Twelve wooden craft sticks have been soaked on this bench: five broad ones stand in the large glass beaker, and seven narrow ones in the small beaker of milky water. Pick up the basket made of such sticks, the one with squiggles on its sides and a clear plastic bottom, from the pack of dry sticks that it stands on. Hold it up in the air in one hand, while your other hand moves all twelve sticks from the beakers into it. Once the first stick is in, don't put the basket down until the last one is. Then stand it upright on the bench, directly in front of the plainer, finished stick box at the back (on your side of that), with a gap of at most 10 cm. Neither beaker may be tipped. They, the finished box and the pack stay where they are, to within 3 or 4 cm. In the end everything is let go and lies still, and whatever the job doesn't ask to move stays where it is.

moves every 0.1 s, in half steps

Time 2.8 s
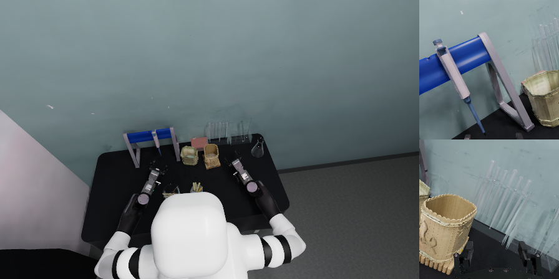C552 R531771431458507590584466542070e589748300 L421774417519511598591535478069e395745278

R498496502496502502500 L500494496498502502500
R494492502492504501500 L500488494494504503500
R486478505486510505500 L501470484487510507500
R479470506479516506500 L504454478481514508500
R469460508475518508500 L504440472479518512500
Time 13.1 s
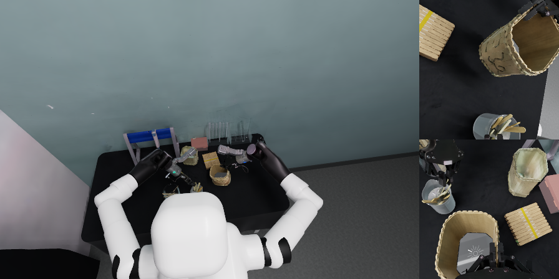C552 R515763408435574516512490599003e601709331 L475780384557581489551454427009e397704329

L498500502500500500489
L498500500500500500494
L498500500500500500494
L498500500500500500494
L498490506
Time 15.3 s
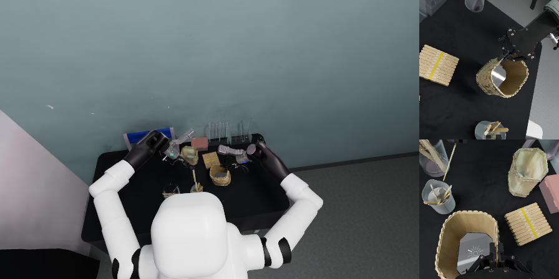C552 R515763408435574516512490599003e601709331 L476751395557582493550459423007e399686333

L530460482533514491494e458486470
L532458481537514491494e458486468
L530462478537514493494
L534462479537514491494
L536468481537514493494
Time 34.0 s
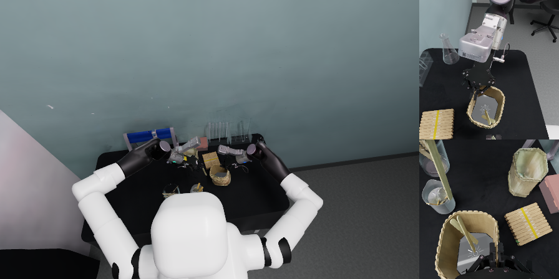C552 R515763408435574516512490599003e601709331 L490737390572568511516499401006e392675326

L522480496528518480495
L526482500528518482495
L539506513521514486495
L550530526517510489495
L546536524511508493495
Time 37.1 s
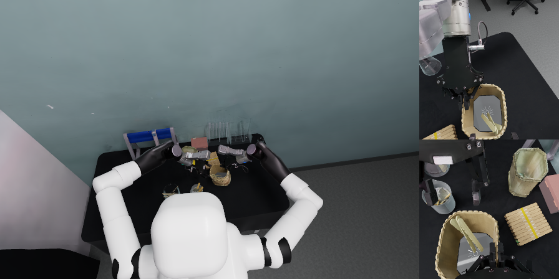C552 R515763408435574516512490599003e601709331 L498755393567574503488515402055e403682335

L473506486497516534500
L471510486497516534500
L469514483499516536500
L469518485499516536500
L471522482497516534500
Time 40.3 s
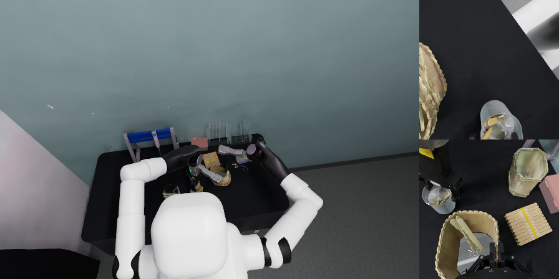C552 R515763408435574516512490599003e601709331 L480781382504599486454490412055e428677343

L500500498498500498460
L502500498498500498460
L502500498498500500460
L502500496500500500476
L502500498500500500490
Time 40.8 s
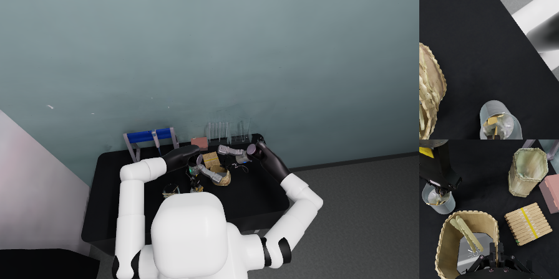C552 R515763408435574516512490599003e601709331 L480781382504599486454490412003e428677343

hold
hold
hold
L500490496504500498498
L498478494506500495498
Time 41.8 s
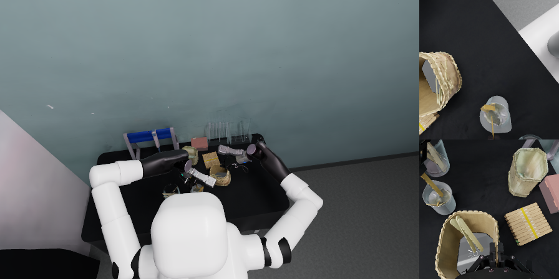C552 R515763408435574516512490599003e601709331 L479763377519598508456516411001e407664333

L486408477528496480500
L489446485517498489500e443494457
L494480496506500497500e477506484
hold
hold
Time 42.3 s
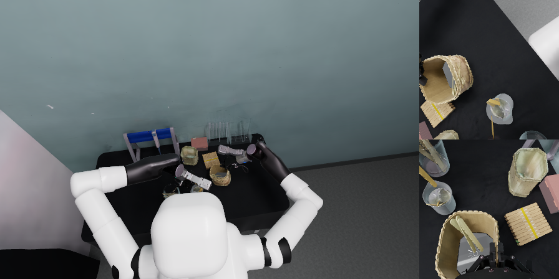C552 R515763408435574516512490599003e601709331 L477752374527594520460530414001e396661325

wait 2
L504494504498496498500
L509488507498494496500
L523476518497484490500
L534468525495478486500
L543460534493474481500
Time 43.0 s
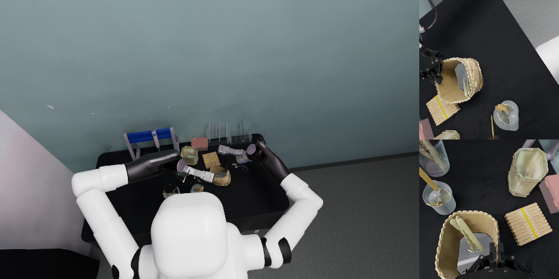C552 R515763408435574516512490599003e601709331 L483747378532592520474530408001e397662326

L549456534492472479500
L555458535493472481500
L558462533493474483500
L544474524495482488500
L546498524499488492500
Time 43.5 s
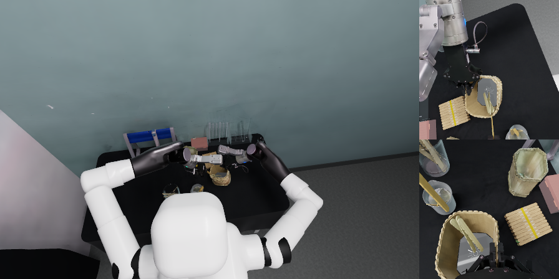C552 R515763408435574516512490599003e601709331 L495738385541588523498527404001e402666331

L556520525498490494500
L557526519497492494500e539540533
L541542517496496496500e532544527
L529560518
L523572518
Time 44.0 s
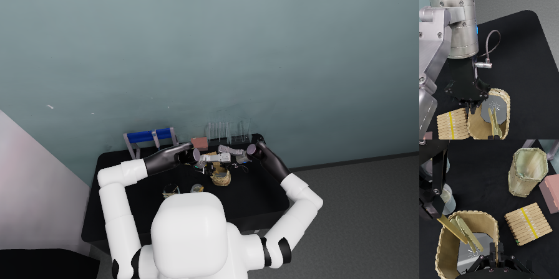C552 R515763408435574516512490599003e601709331 L506748391543587524503525403001e410675337

L513546509
L513546509
L517556517
L513558511
L509540507
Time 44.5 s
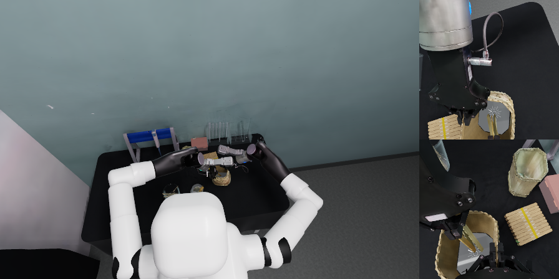C552 R515763408435574516512490599003e601709331 L509760393543587523503525403001e415681340

L506518504
L502508502
L500502502502500500517
L500500502502500500517
L500502500500500500513
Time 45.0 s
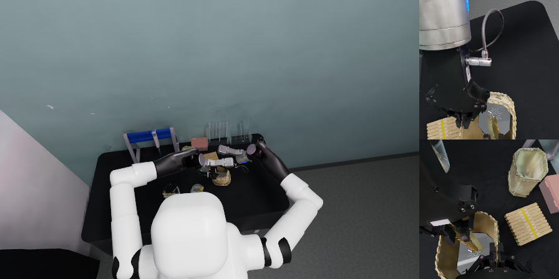C552 R515763408435574516512490599003e601709331 L510761394543587524503525403015e416682340

hold
hold
hold
hold
L494488496
L491476493500502502500
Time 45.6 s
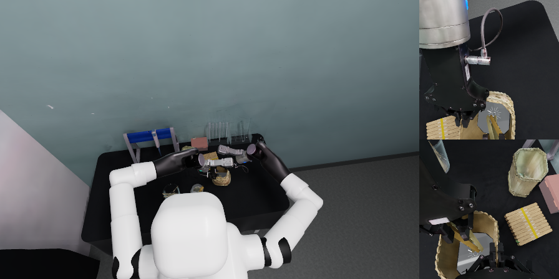C552 R515763408435574516512490599003e601709331 L509761393543587524503525403016e415682340

L481466486501514508500
L477462482505524514500
L475472484507530519500
L479482484504532520500
L481492486504532520500e516468499
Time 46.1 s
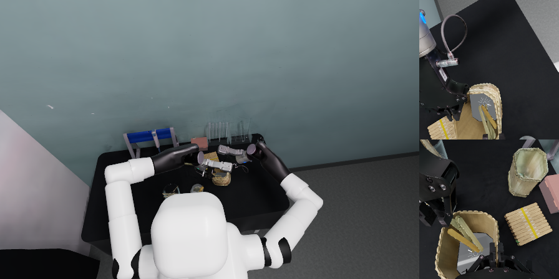C552 R515763408435574516512490599003e601709331 L504755388535592516476525406016e416671339

L483494489506534521500e516474499
L485498487505534518515
L485500487504534520515
L483504487504532520510
L485506487504532520500
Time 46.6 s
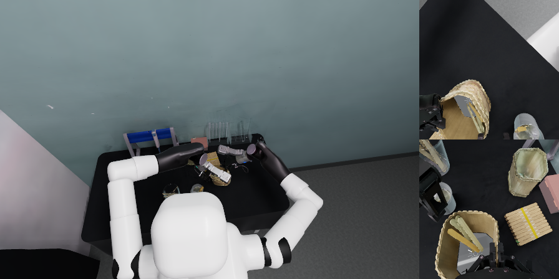C552 R515763408435574516512490599003e601709331 L500756384524597511447522418030e421666339

L483508487504534520500
L483510485504534520500
L483512485504534520500
L483516483504534520500
L483518483504534520500e518498501
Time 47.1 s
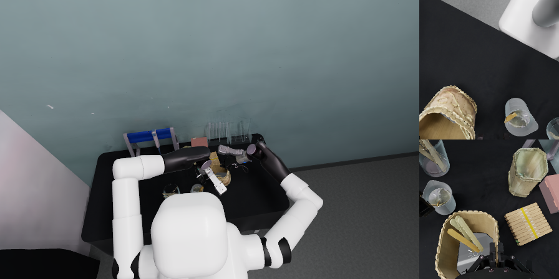C552 R515763408435574516512490599003e601709331 L496759380509599509422512439031e427662339

L482518480504534520500e516500501
L486522479503534518500
L484522479502534520500
L489512489503520512500
L491510491503516510500
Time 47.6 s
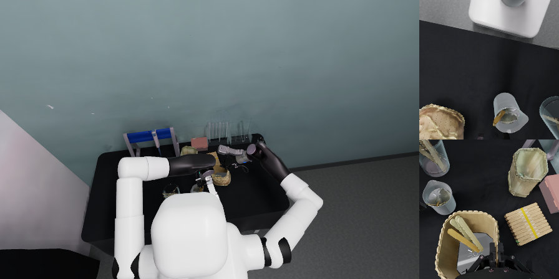C552 R515763408435574516512490599003e601709331 L491764376495599512407499464031e432661339

L491512491503518510500
L491514487501518510500
L493508493501514508500
L494508496501512508500
L495508494501512508500
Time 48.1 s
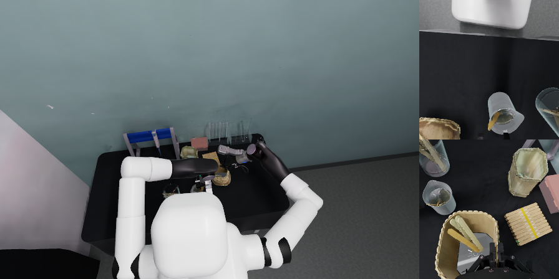C552 R515763408435574516512490599003e601709331 L489767374489598514403492477031e434661339

L493510491501514508500
L493508493501514508500e500508504
L496504496502508504500e498508504
L502502494
hold
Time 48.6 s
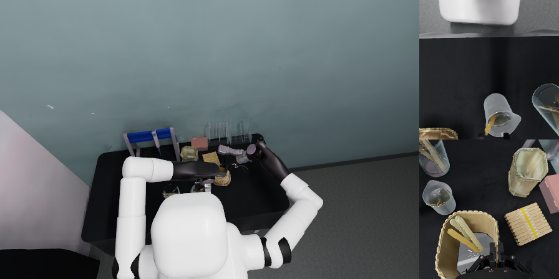C552 R515763408435574516512490599003e601709331 L488769373486598516402488484031e435662340

hold
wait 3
L500512504498500500500
L497526508494500502500
L493548507492500501500
L491562509492500501500
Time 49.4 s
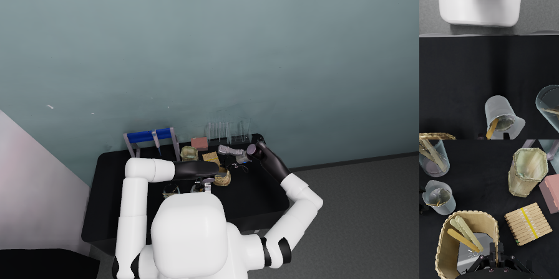C552 R515763408435574516512490599003e601709331 L488773374486598513402488484031e436665341

L492556505
L494542502e493544509
L496522500500500502469e489530507
L498510496498498500469
L500500498500500500481
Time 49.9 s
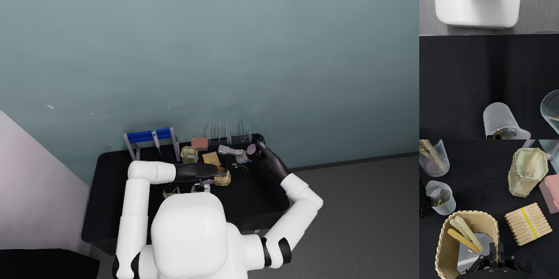C552 R515763408435574516512490599003e601709331 L486781375485598511402487484004e435673343

L500500500
hold
hold
L502490498
L502480494
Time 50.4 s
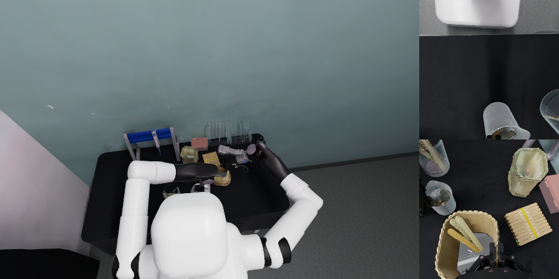C552 R515763408435574516512490599003e601709331 L487780375485598511402487484004e435672342

L505458488
L505440486
L509416483
L512402479
L511402485
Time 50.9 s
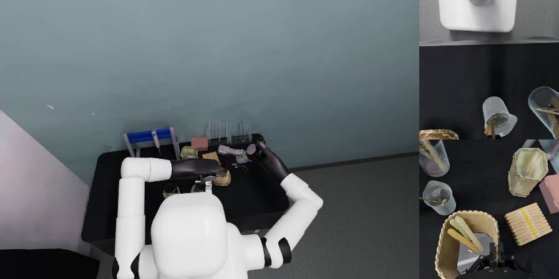C552 R515763408435574516512490599003e601709331 L489762370485598510402487484004e433662340

L509408491
L504446496e504456480
L502480500e507472489
L496498502
hold
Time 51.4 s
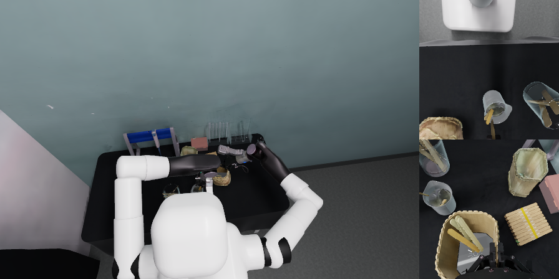C552 R515763408435574516512490599003e601709331 L490753369485598511402487484004e432655336

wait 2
L502498500498496498497
L504496504498492494497
L505488512499482488497
L507484515497474484497e487482489
L507480519498468480497e483480489
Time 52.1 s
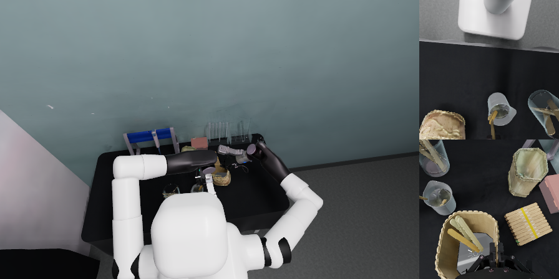C552 R515763408435574516512490599003e601709331 L491751370493600507404496471004e430654336

L502476524502466480497
L504478522500464478497
L507478519498466478497
L507480519498466478497
L507480519498466478497e473498492
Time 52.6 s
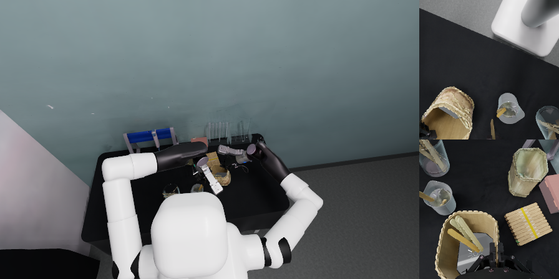C552 R515763408435574516512490599003e601709331 L493746376510599507419513443004e422653334

L507482517496466478497e473498492
L505480518498466480497
L507480519498466480497
L509482515498466480497
L509484515498466478497
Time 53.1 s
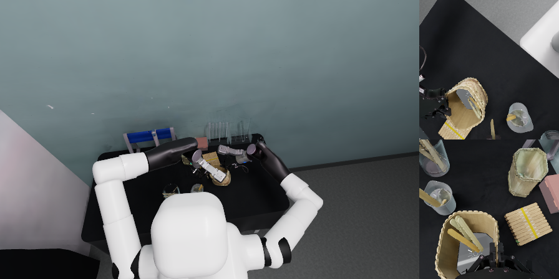C552 R515763408435574516512490599003e601709331 L495741380526596511444525421004e415654332

L511484515498468478497
L512484519496466478497
L516486521496466478497
L529500535498468480497
L543512544498470480497
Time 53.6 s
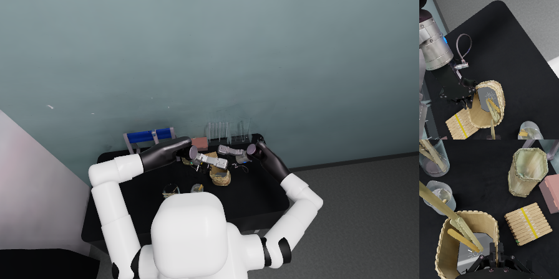C552 R515763408435574516512490599003e601709331 L501738388540590520475532409004e410660333

L532514531497482488497
L521536518496494496497
L518556520e516546521
L518574520498498498497e520556524
L515552511
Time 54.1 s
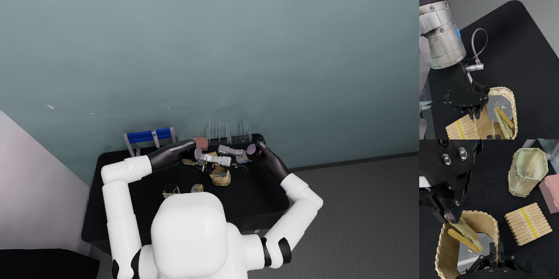C552 R515763408435574516512490599003e601709331 L506747394542588522482532407004e414669338

L511552511
L515560517
L509556511
L508540505
L505532508
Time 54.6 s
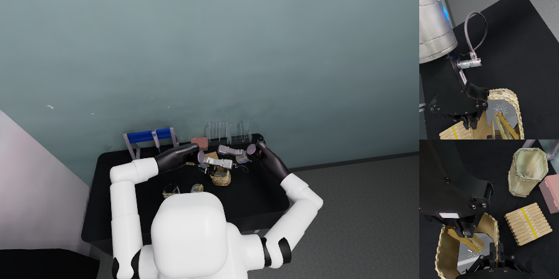C552 R515763408435574516512490599003e601709331 L509760397543588522482532407004e419676341

L504522504
L502510500
L500502500500500500517
L500502500500500500517
L500502500500500500514
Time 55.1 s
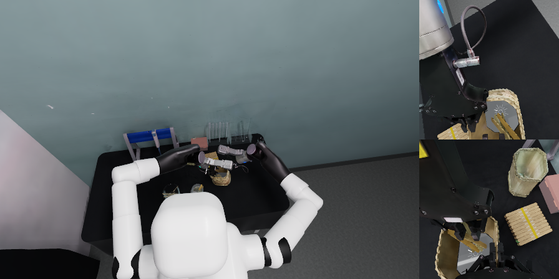C552 R515763408435574516512490599003e601709331 L509761397542588522482532407018e420677341

hold
hold
hold
hold
L494488498
L491476493
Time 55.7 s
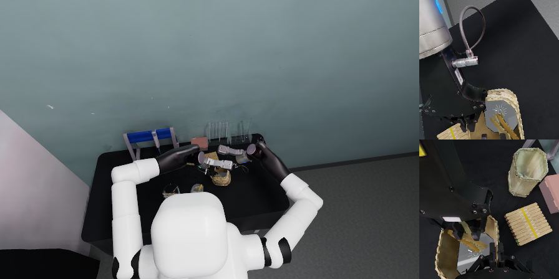C552 R515763408435574516512490599003e601709331 L509761397542588522482532407020e420676341

L471466482497506510500
L456462472495514518500
L448476474494520526536
L448494476494524530536
L452510474494524530525e516480499
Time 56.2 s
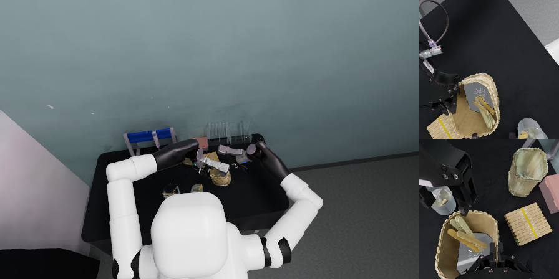C552 R515763408435574516512490599003e601709331 L499756390529595511464522409049e419667339

L452516476494524530507e516488501
L456528474494522526500
L460530477494518524500
L466528479494514520500
L475524486497510514500
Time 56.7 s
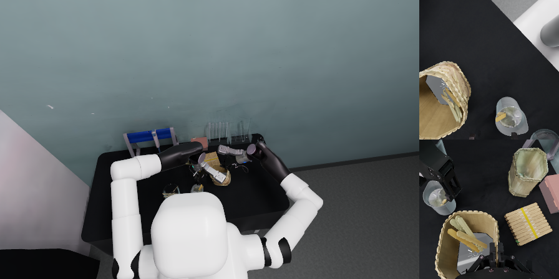C552 R515763408435574516512490599003e601709331 L487763384508600503445507417055e424666340

L481520490497508510500
L485518491497506508500
L489516491498504506500
L491514491498504504500
L491514491498504504500
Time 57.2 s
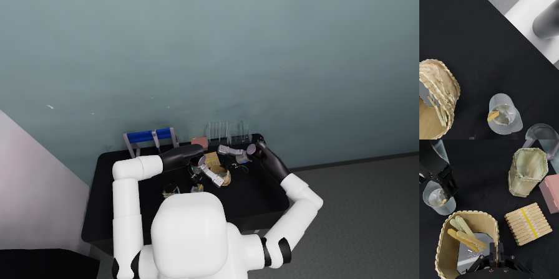C552 R515763408435574516512490599003e601709331 L484767383503600501441503420055e425667340

L491512493498504506500
L491512491498504506500
L494510496
L496506496
hold
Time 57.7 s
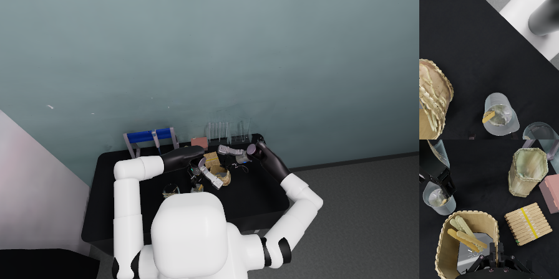C552 R515763408435574516512490599003e601709331 L483770381500600500439500421055e426668340

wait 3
L498508498
L498516496
L498534494500498500500
L501544492
L501542492
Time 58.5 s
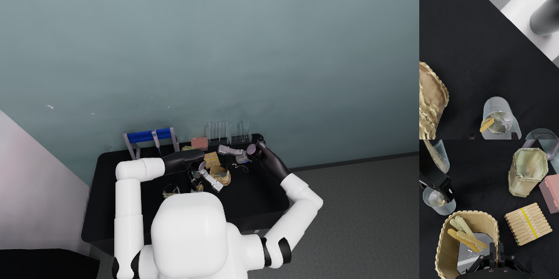C552 R515763408435574516512490599003e601709331 L483776380500600500439500421055e426671341

L500532496
L498522502
L498518500
L500510500
L502504500e496512502
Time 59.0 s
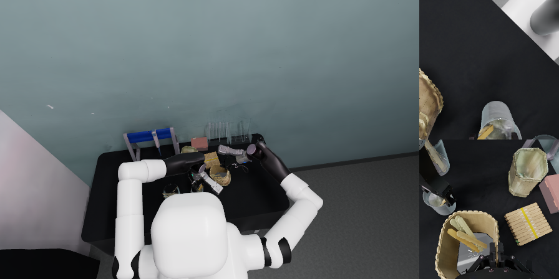C552 R515763408435574516512490599003e601709331 L483781380500600500439500421055e427674342

L502500502500498500460e496510502
L500500500500498500460
L500500500500498500460
L500500500500500500476
L500498500500500500489
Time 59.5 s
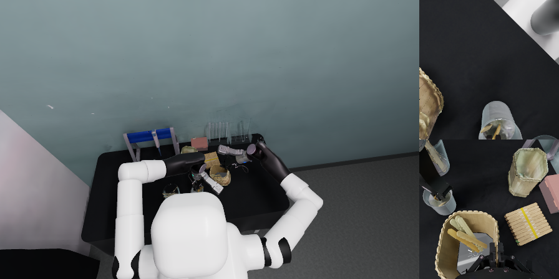C552 R515763408435574516512490599003e601709331 L483781380500600500440500420005e426675342

hold
hold
hold
L498488498504500496497
L496478496506500495497
L493450491515500487500
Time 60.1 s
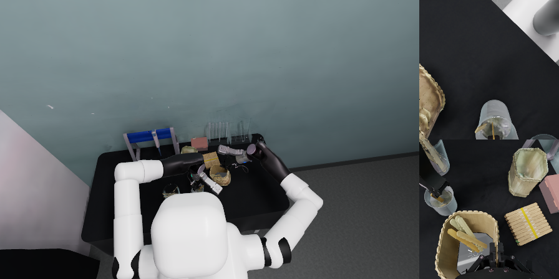C552 R515763408435574516512490599003e601709331 L482778379503600504440505420001e421672340

L491430487522500482500
L485412483524500476500
L484406479526500474500e388468441
L482406478528500474500e393480433
L484412479526500476500
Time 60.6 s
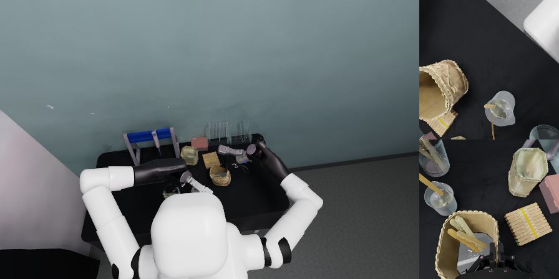C552 R515763408435574516512490599003e601709331 L479757375524594526444535425001e399664329

L489448487515500487500
L496482496504500496500
hold
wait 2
L504496502498496498500
L507492507496492496500
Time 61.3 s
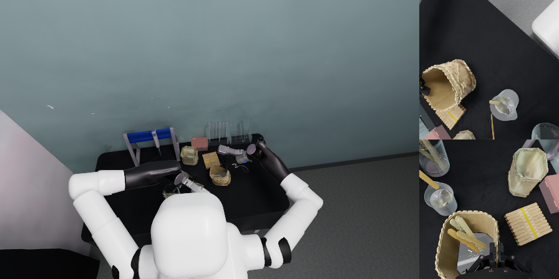C552 R515763408435574516512490599003e601709331 L479752374527591530447540425001e394663324

L517484513493484491500
L525478516491478489500
L532472523489474485500
L534470523487470483500
L536468527487468485500
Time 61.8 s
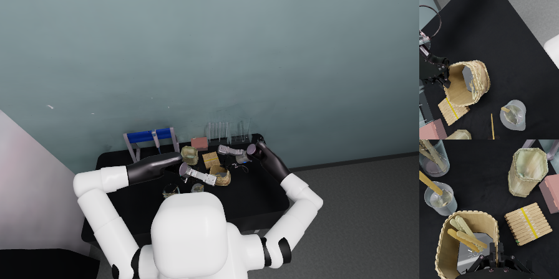C552 R515763408435574516512490599003e601709331 L485745379531591528471537412001e396665327

L540468525487470485500
L546468528487470483500
L548470526487470483500
L556494527491476487500
L564518527493482491500
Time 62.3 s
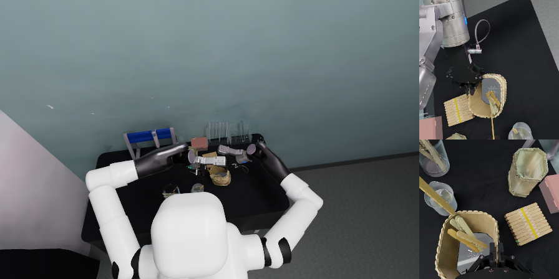C552 R515763408435574516512490599003e601709331 L497739386536589528498530405001e403670333

L553526518493488493500
L535542517496496496500
L521562518
L517576515
L511550509
